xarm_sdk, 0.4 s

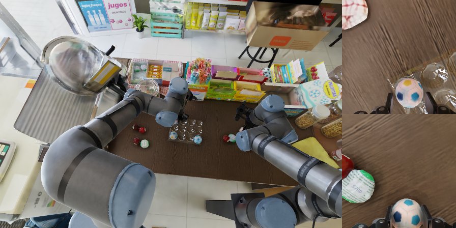R 392 -375 27, 0 0 -100, 85 -53 0, 41. L 466 -3 52, -1 1 -100, -58 -81 0, 47. Camera 67 48 939, 43 -3 -90, -3 -100 2
right.set_servo_cartesian([392.3, -374.7, 26.5, 180.0, -0.1, 57.9])
right.set_gripper_position(398)
left.set_servo_cartesian([465.8, -2.6, 51.8, -179.8, 0.5, -35.7])
left.set_gripper_position(453)

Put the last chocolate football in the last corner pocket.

right.set_servo_cartesian([397.0, -352.4, 75.8, 180.0, -0.1, 57.9])
right.set_gripper_position(293)
left.set_servo_cartesian([398.5, 82.2, 79.7, -179.8, 0.5, -8.3])
left.set_gripper_position(505)
